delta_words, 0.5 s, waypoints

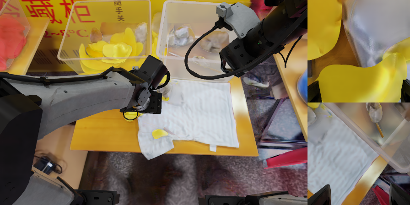R 193 331 282, -5 94 35, 81 -17 56, 64. L -49 536 263, 0 95 32, 100 2 -5, 83. Camera 551, -2 89 45, 100 2 0

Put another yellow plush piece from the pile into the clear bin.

R right 0 tipaway 0 open 1 L left 23 up 153 away 49 tipaway 1 tipright 1 close 4
